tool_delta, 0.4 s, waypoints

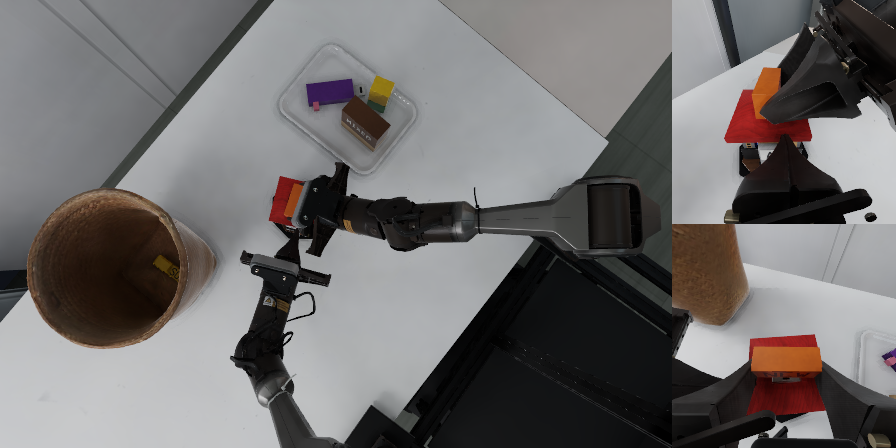R -64 789 95, -71 67 22, 31 2 95, 60. L -73 815 38, 25 37 90, 96 0 -27, 0. Camera 938, 0 100 7, 100 0 0

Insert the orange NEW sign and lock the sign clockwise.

R503499498498500501459 L497505491500499501500
